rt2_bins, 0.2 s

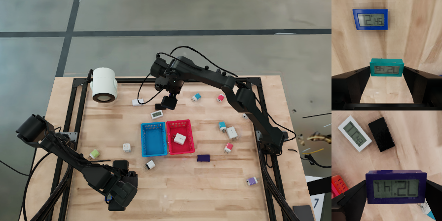R 219 -29 118, 3 10 -99, 95 -32 -1, 57. L -172 172 59, 0 -19 -98, 100 0 0, 58. Camera -273 -5 1031, 42 1 -91, 0 -100 -1

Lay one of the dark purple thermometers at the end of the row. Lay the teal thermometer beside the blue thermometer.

0 128 128 128 128 128 128 117 112 137 124 127 127 125 119
